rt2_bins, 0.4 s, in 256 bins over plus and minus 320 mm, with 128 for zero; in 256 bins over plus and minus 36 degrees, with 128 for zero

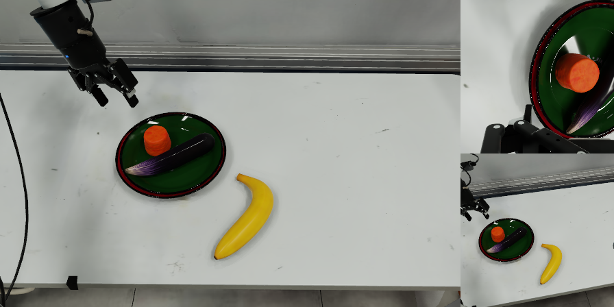R 455 276 138, 4 -34 -94, 9 -94 34, 90. Camera 102 -203 657, 54 31 -78, 50 -86 0

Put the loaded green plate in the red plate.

0 128 128 132 128 128 128 0
